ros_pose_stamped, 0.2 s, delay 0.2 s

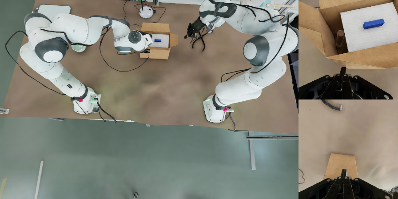R 461 -250 207, -15 47 -87, -96 -26 2, 0. L 337 74 171, 35 -8 -93, -22 -97 0, 0. Camera -317 -10 1201, 26 1 -97, 6 -100 1
right_pose: {position: {x: 0.4605, y: -0.2504, z: 0.2068}, orientation: {x: -0.766, y: 0.589, z: 0.210, w: 0.148}}
right_gripper: {position: 0.0000}
left_pose: {position: {x: 0.3366, y: 0.0739, z: 0.1708}, orientation: {x: 0.977, y: -0.111, z: 0.181, w: 0.019}}
left_gripper: {position: 0.0002}

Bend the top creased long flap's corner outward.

right_pose: {position: {x: 0.4603, y: -0.2504, z: 0.2068}, orientation: {x: -0.766, y: 0.589, z: 0.209, w: 0.148}}
right_gripper: {position: 0.0004}
left_pose: {position: {x: 0.3358, y: 0.0666, z: 0.1997}, orientation: {x: 0.976, y: -0.105, z: 0.192, w: 0.018}}
left_gripper: {position: 0.0000}
